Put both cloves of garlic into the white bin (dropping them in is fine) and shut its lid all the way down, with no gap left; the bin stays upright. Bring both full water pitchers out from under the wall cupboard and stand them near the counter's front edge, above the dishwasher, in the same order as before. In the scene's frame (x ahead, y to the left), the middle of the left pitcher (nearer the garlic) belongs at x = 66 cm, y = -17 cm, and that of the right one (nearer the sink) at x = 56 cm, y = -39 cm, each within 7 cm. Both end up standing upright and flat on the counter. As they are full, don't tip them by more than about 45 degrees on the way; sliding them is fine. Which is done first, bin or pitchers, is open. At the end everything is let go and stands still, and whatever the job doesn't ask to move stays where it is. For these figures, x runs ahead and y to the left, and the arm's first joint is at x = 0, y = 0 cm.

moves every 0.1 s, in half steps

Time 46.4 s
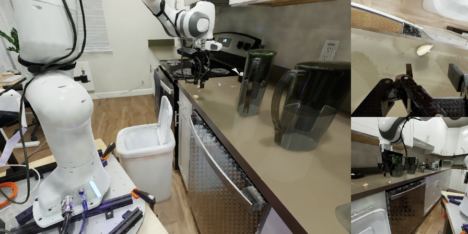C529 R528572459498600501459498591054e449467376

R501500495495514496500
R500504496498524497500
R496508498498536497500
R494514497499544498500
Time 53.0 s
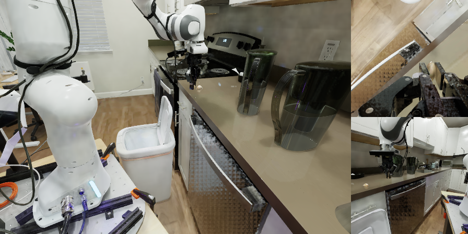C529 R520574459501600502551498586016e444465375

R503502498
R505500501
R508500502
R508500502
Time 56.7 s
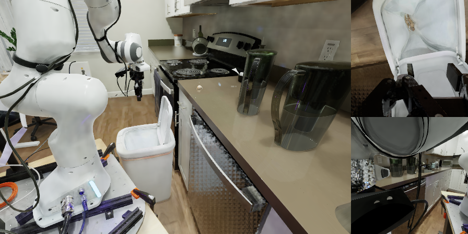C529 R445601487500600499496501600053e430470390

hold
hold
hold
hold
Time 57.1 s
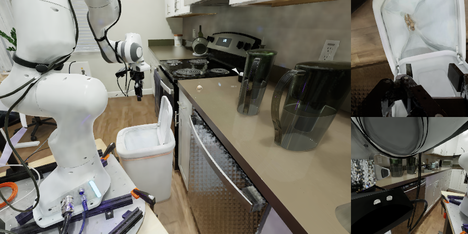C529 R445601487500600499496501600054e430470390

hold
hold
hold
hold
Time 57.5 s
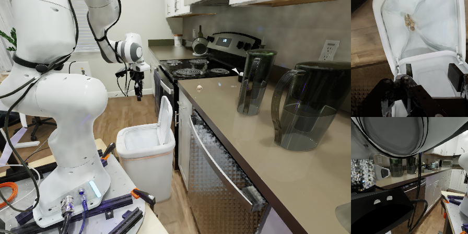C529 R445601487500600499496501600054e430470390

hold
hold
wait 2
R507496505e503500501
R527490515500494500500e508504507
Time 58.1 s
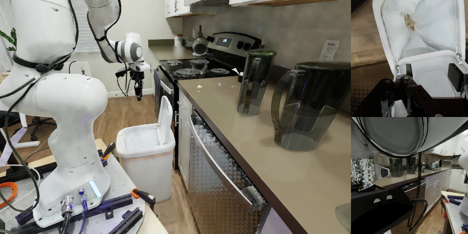C529 R445601487500600500495500600054e430470390

R559480531500488500500e518510515
R595468550500482500500e530518524
R632458563498476501500e541528536
R663452568496470500500e554540547
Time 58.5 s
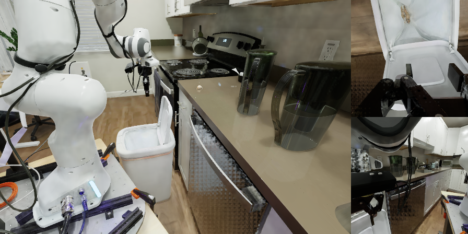C529 R459594492501600502485498599054e434470390

R686452569494466501500e567550556
R704450563494462501500e576558560
R715450550494460501500e582564559
R716450536495458503500e587570556
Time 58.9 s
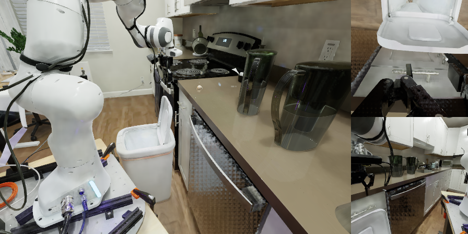C529 R491583498502600502467498594054e443475394

R710452521495460503500e588572549
R696454508495462503500e585572544
R675460500495464503500e579570538
R645468496496468505500e572566533
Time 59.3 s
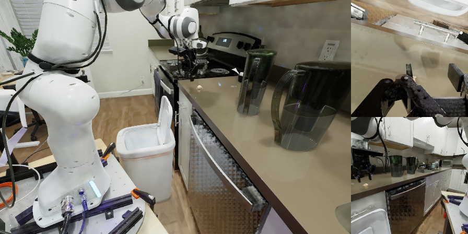C529 R522574495502600501450500587054e454481396

R611478497496474505500e558560529
R570490506496482505500e544550528
R532502516498490504500e528540525
R506510522498494504500
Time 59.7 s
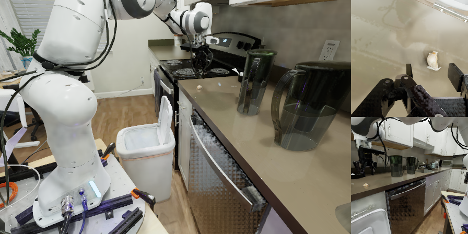C529 R535570492502600501443500582054e460485397

R494514522498496504500
R492514518498496504500
R495512515
R498512513
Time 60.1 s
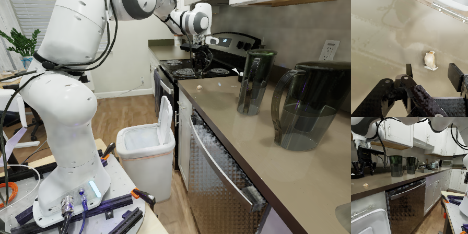C529 R534570493502600501442500582054e460485398

R498512513
R498512513
R497512511
R497512511
R498512513
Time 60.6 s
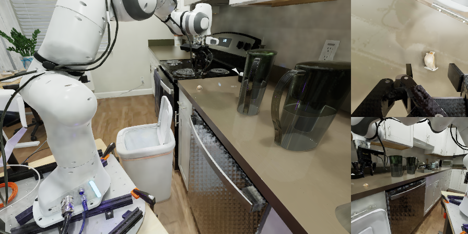C529 R534571493501600501442500581054e461486398

R497508511
R497506511
R497506511
R496506509
R496506509
R496506509
R496506509
R496506509
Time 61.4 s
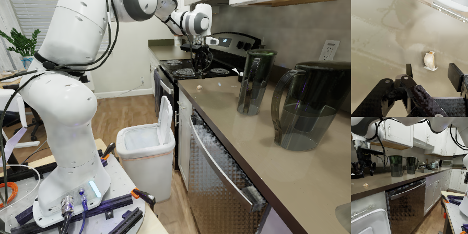C529 R534571494501600501442500581054e461486398

R498506508
R498506508
R498504508
R499502505
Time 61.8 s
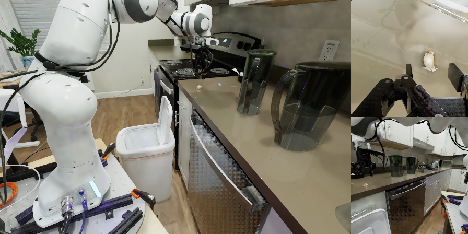C529 R534572494501600500442500581054e461487399

R499500505
R498500504
R498502504
R498502504
R498502504
R498502504
R498502504
R498502504
R498502504
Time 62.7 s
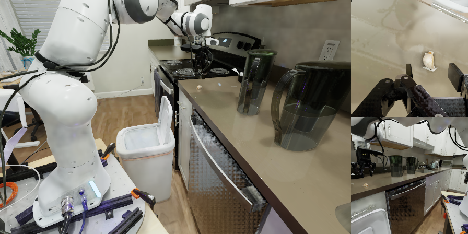C529 R534572494500600500441500581054e461487399

R498500504
hold
hold
hold
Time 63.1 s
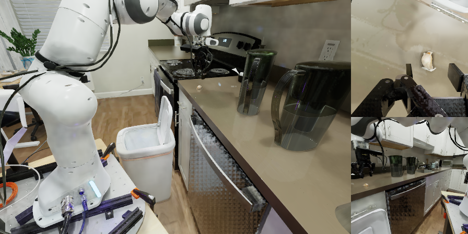C529 R534572495500600500441500581054e462488400

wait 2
R501516506500496500500
R502534512500488500500
R504550519500484500500
R506556522500484500500
R508554523502486499500
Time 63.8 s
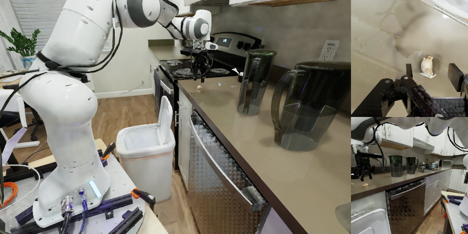C529 R533578495499600498436501577054e463491401

R511544524503488498500
R512534521505490497500
R510526517505494497500
R509522516507496496500
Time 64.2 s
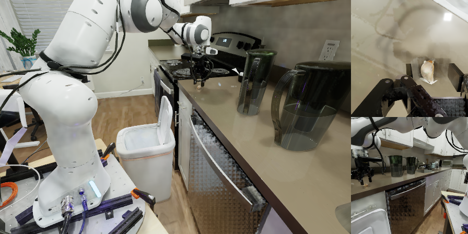C529 R534584497498600497433501574054e464494403

R508520514507498496500
R507520512505498497500
R504522511505500497500
R503516510505500497500
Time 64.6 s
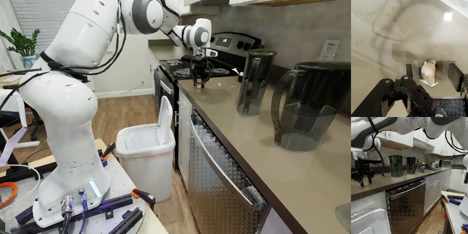C529 R534586497498600497432501574054e464495404

R504512511505500497500
R503506510505500497500
R503504510505500497500
R503502510505500497500
R503502510505500497500
R503502510505500497500
R503502510505500497500
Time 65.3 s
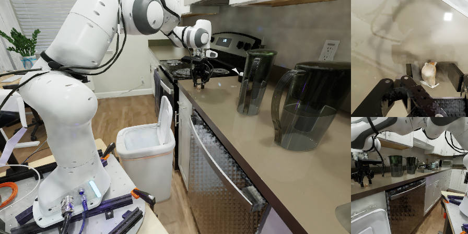C529 R534587497498600497432501574054e465495404

R503502510505500497500
R502502508
R501504502
R501504497
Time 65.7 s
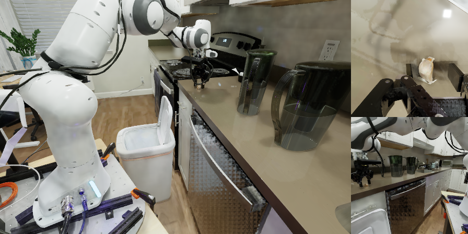C529 R534587499499600499432500573054e465495404

R500502496
R500502496
R500502496
R499502494
R499502494
R499502494
R499500494
R499500494
R501500493
R501498495
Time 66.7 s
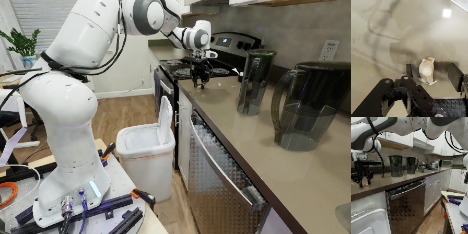C529 R535588499499600500432500573054e465495404

R500496496
R500496496
R498496497
R498496497
R500496496499500498460
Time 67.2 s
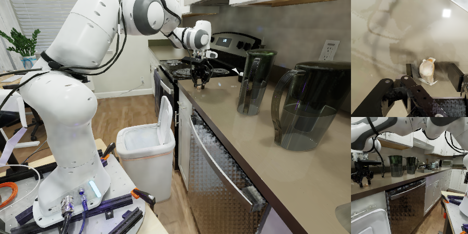C529 R535588499499600500432500574053e465495404

R500496496499500498460
R500496496499500498460
R500494496499500498460
R500496496499500498468
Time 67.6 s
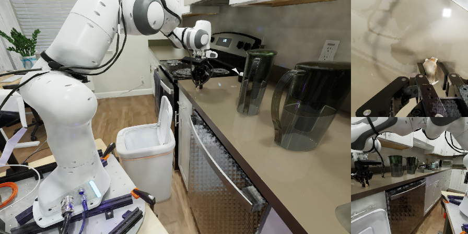C529 R535588499500600500432500573021e465495404

R497496495500500500477
R498498497500500500482
R498496497500500500482
R498496497500500500482
R498496497
R500496496
R500496496
R500496496
R495478496
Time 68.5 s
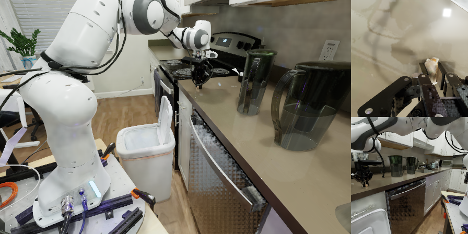C529 R535588499500600500432500573018e465495404

R491462496
R484432496
R476410491
R471410486
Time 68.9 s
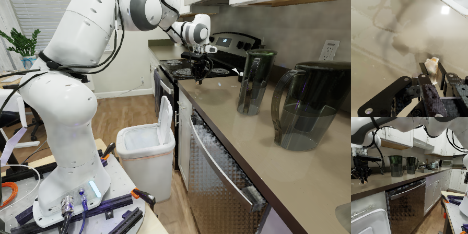C529 R534579500501600502432499573018e463492402

R472418484
R478448485495502503490
R483476487495502503490
R487496489492502502490
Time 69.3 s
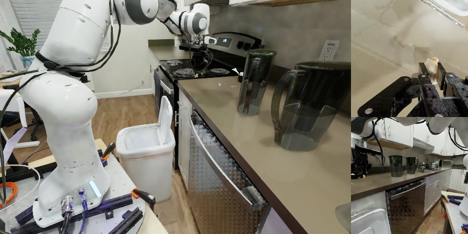C529 R532570499501600503431499573018e461488400

R490504490492502502490
R491502492494502501490
R492500493495502503490
R493500495495502503490
R493498495495502503490
R493498495495502503490
R493500495495502503490
R493498495495502503490
R493498495495502503490
R493498495495502503490
R493498495495502503490
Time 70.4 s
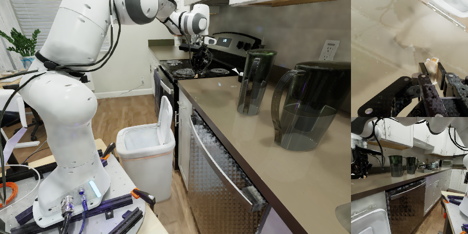C529 R531571498500600502431499573018e461488400

R493498495495502503490
R495498499
R498496501
R500496504
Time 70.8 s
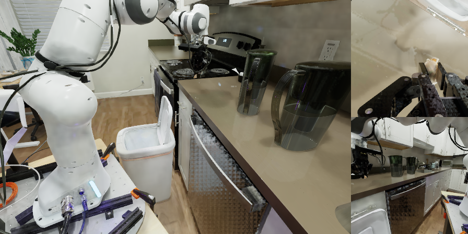C529 R530571497499600500432499573018e461488400

R504498502
R504500502
R505502501
R505502501
R505502501
R505502501
R504502502
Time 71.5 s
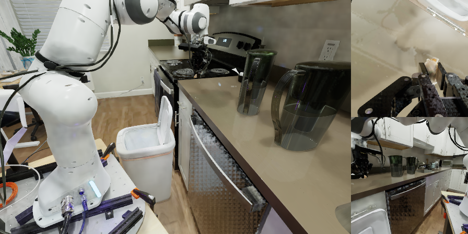C529 R530570497499600500432500573018e461488400

R503502505
R503502505
R500502504
R502502503
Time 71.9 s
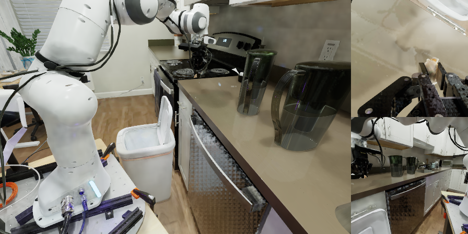C529 R530570498500600500432500573018e461488400

R502502503
R502502503
R492506507500502500490e497500502
R468516513500506500490e486494503
R429530524500512500490e471484502
R384546531500518500490e453472502
R344562533502524499490e435458495
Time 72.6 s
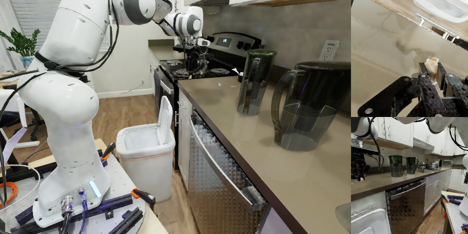C529 R520574502499600498437501578018e457488402

R310570523502528496490e420442485
R287574502502532496490e410430471
R276572473502536496490e405422458
R274570447505538497490e404420444
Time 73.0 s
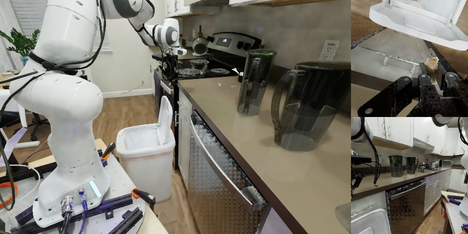C529 R488587508499600497450502587018e446483403

R283568421505538497490e410420434
R298562403505536497490e417424427
R321554392506534499490e430432425
R352544393506530499490e442440427
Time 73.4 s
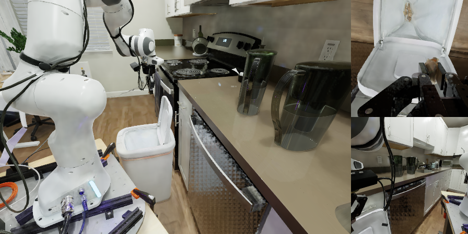C529 R457598500500600497466503594018e435476399

R389532402506526499490e457450432
R428518421507518501490e473460444
R465504446507512501490e484470456
R489496465507506501490
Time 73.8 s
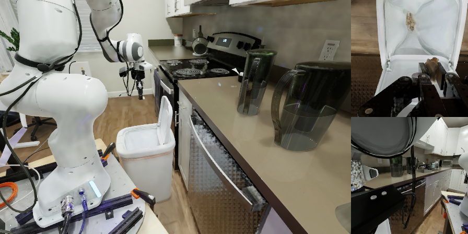C529 R445602491500600497474503597018e430472394

R498494476507504501490
R496496481505502501490
R493496483505502501490
R491498484505502501490
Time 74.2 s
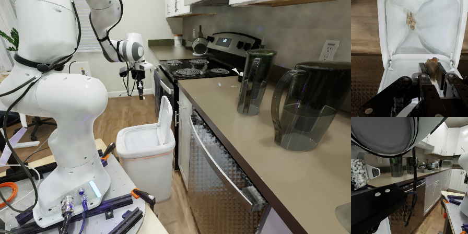C529 R446601490501600497475503597018e430471393

R492498486505502501490
R492498486
R492498486
R492498486
R492498486
R492496486
R491496489
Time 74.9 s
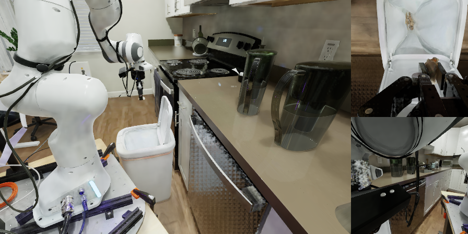C529 R446601489500600499476501597018e430471392

R493496492
R495498496
hold
hold
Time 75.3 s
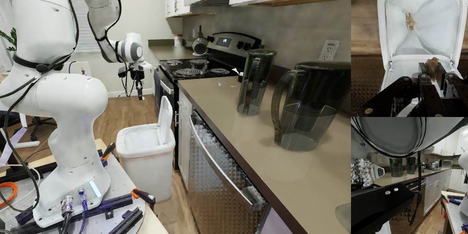C529 R445601488500600499476501597018e430470391

hold
hold
R497500502500500500537
R498500501500498500537
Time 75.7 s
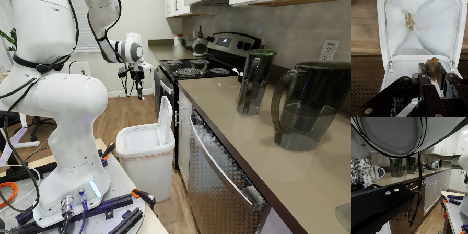C529 R445601488500600500476500597023e430470391

R498500501500498500535
R498500501500500500527
R501500502500500500518
R501500502500500500510
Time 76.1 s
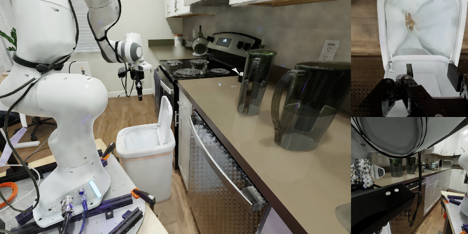C529 R445601488500600500476500597054e430470391

hold
hold
hold
hold
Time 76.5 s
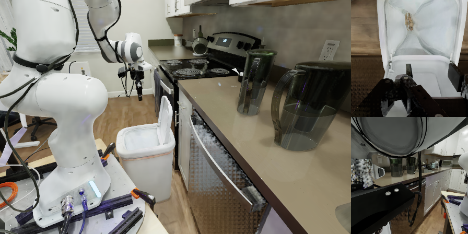C529 R445601488500600500476500597055e430470391

hold
hold
hold
hold
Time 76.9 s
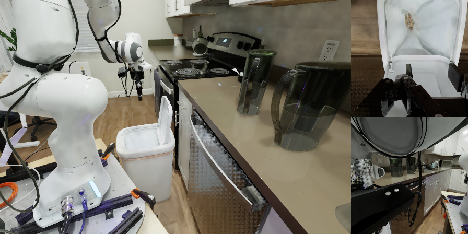C529 R445601488500600500476500597055e430470391

R528500509
R558502517
R556502517
R571504524
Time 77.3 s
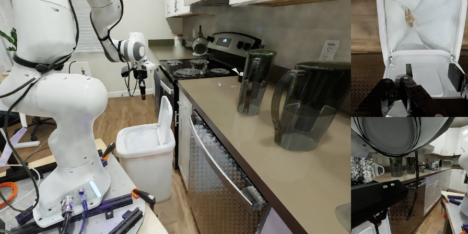C529 R451600489501600501477500597055e431470391

R579510529
R590514534498494501500
R574516529497494502500
R577518530495494503500
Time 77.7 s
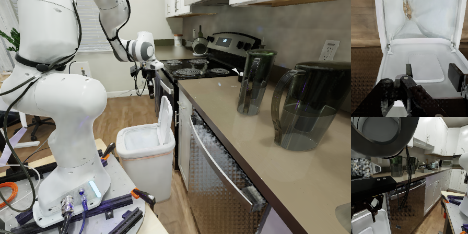C529 R463600492501600502477498597055e434472393

R580516531495494503500
R588516533495494503500
R573514527493496504500
R576516528493496504500
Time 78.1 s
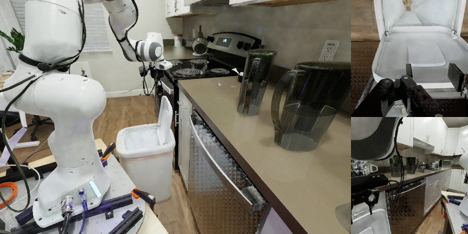C529 R475600495502600503477498597055e438475397

R579516529493494504500
R588516533493494504500
R572516526493494504500
R570526527493496504500
